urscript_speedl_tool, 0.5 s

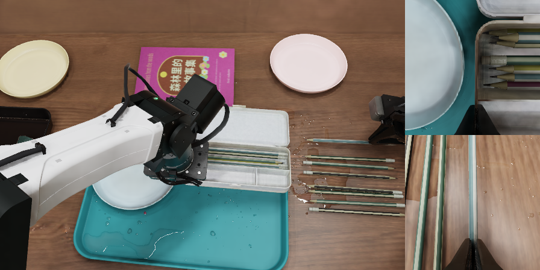R 333 697 403, -58 81 8, 9 -3 100, 5. L -64 638 313, 0 97 23, 100 2 -9, 2. Camera 729, -3 85 52, 100 4 0

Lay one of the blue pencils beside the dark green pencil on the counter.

speedl(in_tool([0.000, 0.001, 0.000, 0.00, 0.00, 0.00]), a=5) # right
rq_move(250) # right
speedl(in_tool([0.000, 0.000, 0.000, 0.00, 0.00, 0.00]), a=5) # left
rq_move(255) # left
